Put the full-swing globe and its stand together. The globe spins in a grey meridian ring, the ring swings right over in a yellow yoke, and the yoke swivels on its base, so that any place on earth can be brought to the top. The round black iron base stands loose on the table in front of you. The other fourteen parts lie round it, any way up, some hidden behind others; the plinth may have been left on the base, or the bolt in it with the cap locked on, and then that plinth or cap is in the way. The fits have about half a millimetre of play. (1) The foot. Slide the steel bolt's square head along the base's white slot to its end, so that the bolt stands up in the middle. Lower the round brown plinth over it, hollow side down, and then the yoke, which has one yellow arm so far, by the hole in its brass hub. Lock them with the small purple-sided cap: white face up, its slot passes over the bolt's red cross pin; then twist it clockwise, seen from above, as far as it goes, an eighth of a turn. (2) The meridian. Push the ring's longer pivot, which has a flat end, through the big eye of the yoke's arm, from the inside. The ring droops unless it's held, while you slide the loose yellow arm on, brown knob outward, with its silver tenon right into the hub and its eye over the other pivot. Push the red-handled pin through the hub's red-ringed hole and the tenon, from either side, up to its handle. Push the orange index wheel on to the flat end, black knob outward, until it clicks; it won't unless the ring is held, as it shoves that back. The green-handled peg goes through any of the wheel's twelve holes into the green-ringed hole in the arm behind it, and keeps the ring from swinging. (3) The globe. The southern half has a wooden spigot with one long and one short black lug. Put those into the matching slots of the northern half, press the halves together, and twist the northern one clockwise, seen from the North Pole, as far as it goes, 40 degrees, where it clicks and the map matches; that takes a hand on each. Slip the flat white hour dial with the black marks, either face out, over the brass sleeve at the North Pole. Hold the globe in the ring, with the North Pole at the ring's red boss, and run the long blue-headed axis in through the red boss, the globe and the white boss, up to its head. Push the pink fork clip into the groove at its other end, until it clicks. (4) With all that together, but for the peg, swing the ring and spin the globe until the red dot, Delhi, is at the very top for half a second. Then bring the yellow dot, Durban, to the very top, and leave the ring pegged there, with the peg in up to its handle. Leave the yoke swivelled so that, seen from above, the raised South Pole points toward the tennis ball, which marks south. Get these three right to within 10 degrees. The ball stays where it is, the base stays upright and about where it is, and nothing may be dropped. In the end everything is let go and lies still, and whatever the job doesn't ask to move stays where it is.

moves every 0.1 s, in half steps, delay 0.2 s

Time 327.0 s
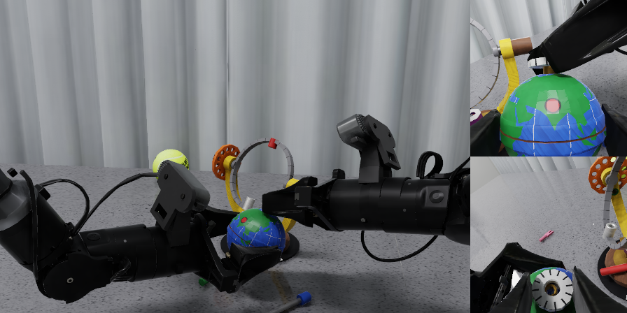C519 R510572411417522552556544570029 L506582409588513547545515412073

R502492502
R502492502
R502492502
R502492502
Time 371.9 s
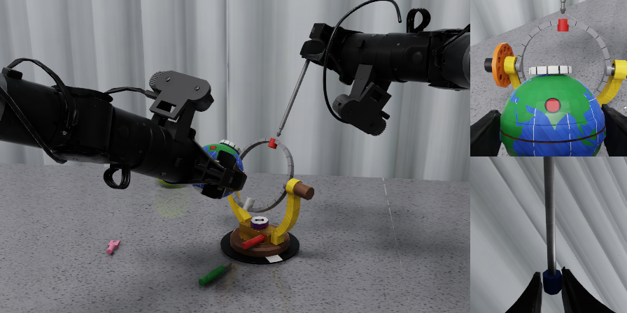C519 R525529456444508582426451454013 L492566425556545570575508435073

L513474488499518480490
L513474488499516480490
L513474488499514480490
L513472488499514478490
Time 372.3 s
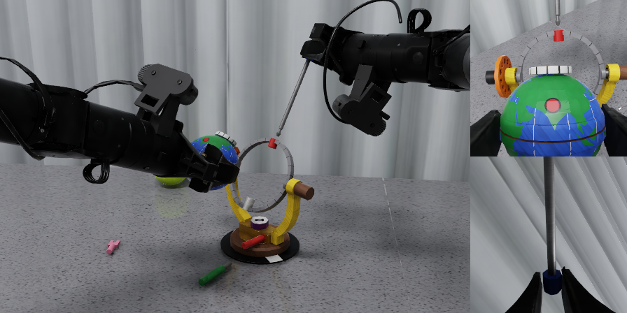C519 R525529456444508582426450454013 L491564425563541566569509428073

L517472490495512476490
L521474489493508477490
L524478487491506477490
L524478487491506477490
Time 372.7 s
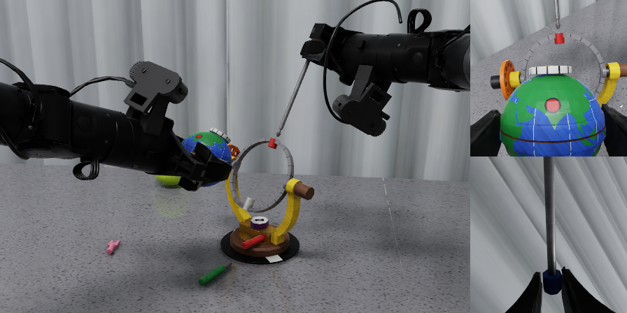C519 R525529456444508582426450454013 L489563426566539564566512425073

L523480489491506477490
L525480489491506477490
L521482489491504481490
L515488494494502487490
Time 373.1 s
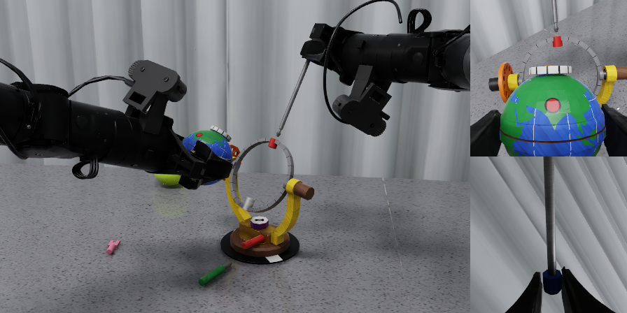C519 R525529456444508582426450454013 L490562425568538563565509425073

L510492497497500490490
L506494499497500494490
L504496499
L504498499
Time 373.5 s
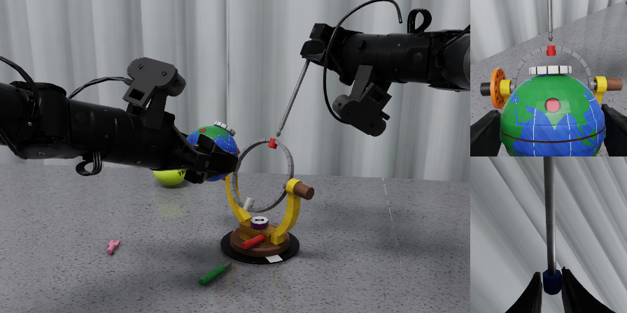C519 R525529456444508582426450454013 L491560424570535562565503424073

L504498499
hold
hold
hold
